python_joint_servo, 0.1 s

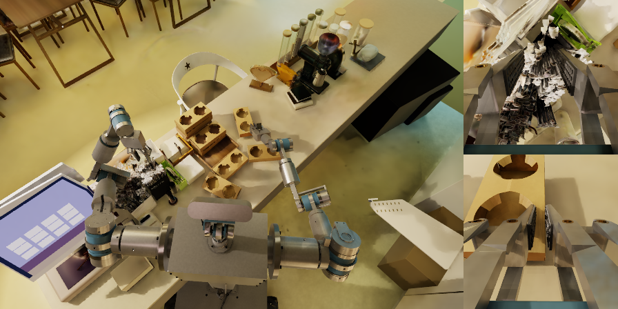R joints 148 -91 -115 -35 24 39 -2, 792 -116 55, 75 24 -62, 28 -96 -3, 11. L joints -140 -69 116 -115 -61 141 -56, 412 400 269, 0 0 -100, -2 -100 0, 40. Camera -162 -34 1406, 48 2 -87, 7 -100 2
right.servo_j([2.590, -1.593, -2.015, -0.610, 0.417, 0.677, -0.032])
right.gripper.move(0.011)
left.servo_j([-2.440, -1.203, 2.027, -2.003, -1.064, 2.464, -0.974])
left.gripper.move(0.040)

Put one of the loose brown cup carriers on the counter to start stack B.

right.servo_j([2.596, -1.609, -2.022, -0.587, 0.402, 0.646, -0.034])
right.gripper.move(0.007)
